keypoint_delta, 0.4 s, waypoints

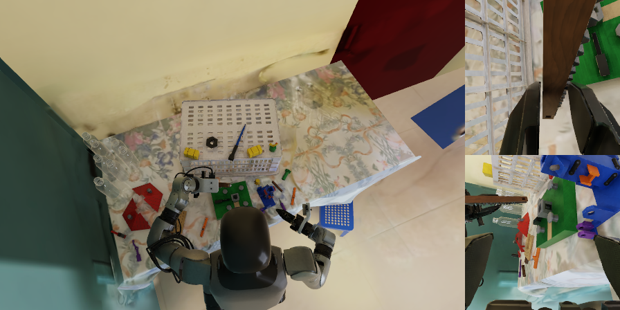R 191 1070 255, -81 18 56, 27 96 8, 82. L -82 1017 355, 51 81 29, -4 36 -93, 21. Camera 1163, 0 90 43, 100 0 0

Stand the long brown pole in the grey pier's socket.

R500500500499500500499500500 L544511487580421500569449462
